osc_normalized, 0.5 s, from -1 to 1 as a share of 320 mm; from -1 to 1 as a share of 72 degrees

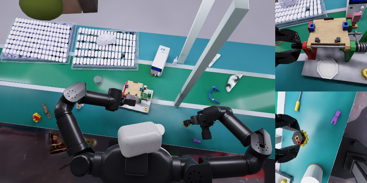R 282 -349 110, 0 22 -98, -17 96 21, 40. L 482 154 106, 50 -1 -86, -85 14 -50, 18. Camera 49 -5 1389, 34 2 -94, 5 -100 0

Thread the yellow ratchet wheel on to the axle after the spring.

[-0.034, 0.025, 0.029, 0.012, 0.000, 0.014, 1.00, 0.000, 0.000, 0.000, 0.000, 0.000, 0.000, 1.00]
